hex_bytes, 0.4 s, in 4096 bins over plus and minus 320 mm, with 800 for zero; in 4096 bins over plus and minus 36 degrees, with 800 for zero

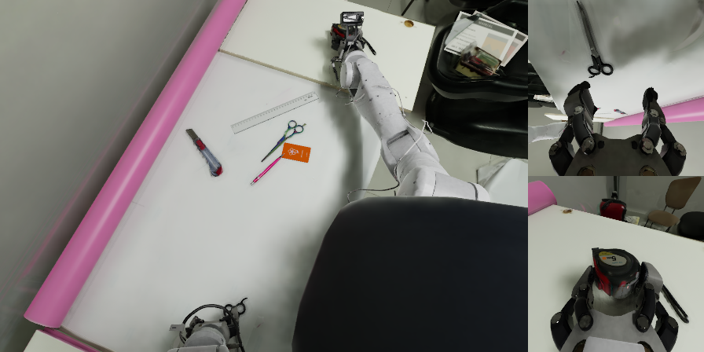R 282 867 893, -3 27 96, 100 0 3, 75. L -114 848 -18, -3 95 30, -99 0 -10, 83. Camera 917, 0 92 38, 100 0 0

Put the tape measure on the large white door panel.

7FB8028057F980480832D8008008008008008004D4
